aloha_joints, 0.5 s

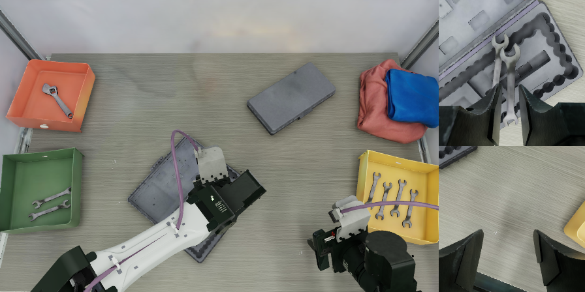R joints 13 40 32 -35 -7 -6, 213 -236 136, 68 29 -67, 38 -92 0, 61. L joints -52 116 86 -44 -30 -63, 312 5 66, 54 11 -83, 27 -96 4, 21. Camera 135 -7 863, 37 1 -93, 1 -100 0
[-0.914, 2.017, 1.497, -0.760, -0.527, -1.104, 0.22, 0.229, 0.697, 0.562, -0.606, -0.129, -0.103, 0.66]

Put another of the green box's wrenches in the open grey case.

[-0.736, 2.013, 1.446, -0.663, -0.462, -0.888, 0.05, 0.229, 0.697, 0.562, -0.606, -0.129, -0.103, 0.67]
